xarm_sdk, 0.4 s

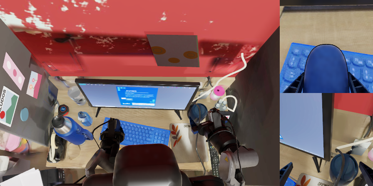R 338 -304 245, 78 24 -58, 29 -96 -2, 101. L 347 123 21, 72 -5 -69, -7 -100 0, 60. Camera 63 -24 1271, 36 0 -93, -5 -100 -2
right.set_servo_cartesian([337.9, -303.6, 245.1, -178.2, -54.5, 15.1])
right.set_gripper_position(850)
left.set_servo_cartesian([347.3, 122.7, 21.5, -179.8, -46.1, -4.2])
left.set_gripper_position(503)

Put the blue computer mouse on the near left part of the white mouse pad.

left.set_servo_cartesian([346.7, 116.5, 55.6, -179.4, -45.7, -5.2])
left.set_gripper_position(154)
